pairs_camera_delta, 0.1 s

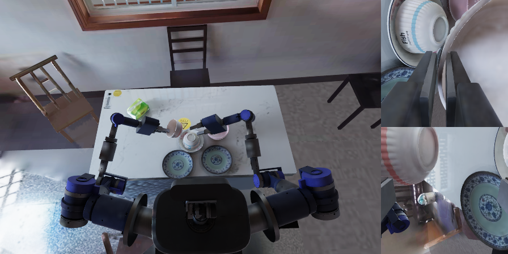R 29 23 1358, -86 28 43, 51 41 75, 73. L -143 26 1403, 86 23 45, 51 -43 -75, 6. Camera 1399, -2 -49 -87

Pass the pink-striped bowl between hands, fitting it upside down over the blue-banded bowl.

R: position x=+5 y=-2 z=-17 rotation rx=-0.8 ry=-11.3 rz=+6.4 grip=-1 | L: position x=+29 y=+6 z=-12 rotation rx=-0.2 ry=+10.9 rz=-6.1 grip=-6
